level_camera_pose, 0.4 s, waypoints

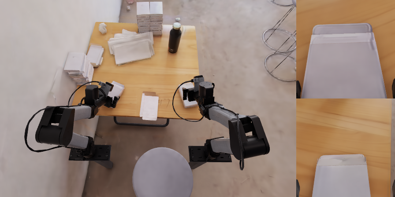R 236 862 521, -16 55 82, 98 0 20, 98. L -231 909 509, 35 62 70, 89 1 -45, 98. Camera 956, -1 88 47, 100 1 0
R559715380484555582598500520098 L442727377535562570589501455098

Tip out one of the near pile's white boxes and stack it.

R557719380484554582598500520098 L442730377534564568589500455098
